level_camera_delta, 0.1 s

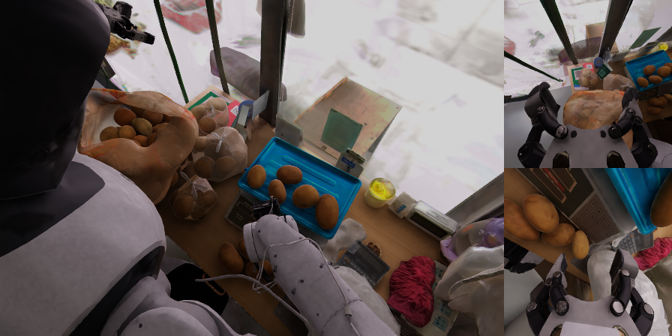R 90 805 241, 20 96 21, 96 -24 17, 82. L -287 469 731, 66 57 49, 61 -1 -80, 120. Camera 958, 0 85 53, 100 0 0

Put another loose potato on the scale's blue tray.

R494522468500497500499
